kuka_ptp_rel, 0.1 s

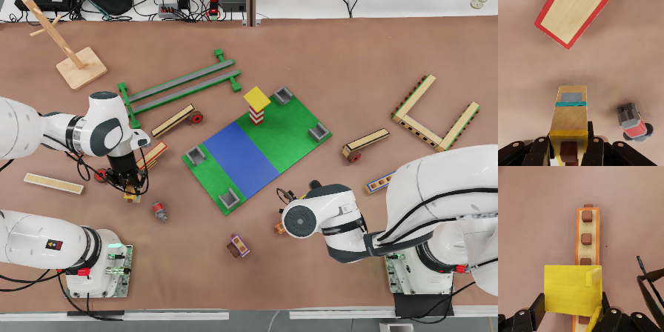R joints 86 5 -8 -150 -31 145 164, 127 -149 52, 25 -18 -95, -82 -56 -11, 64. L joints -10 -7 -13 -163 -12 127 -8, 191 417 69, -50 3 -87, -7 -100 0, 32. Camera -87 15 1036, 35 1 -94, -1 -100 -1

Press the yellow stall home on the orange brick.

R: GRIP(25.1)
L: GRIP(0.5)
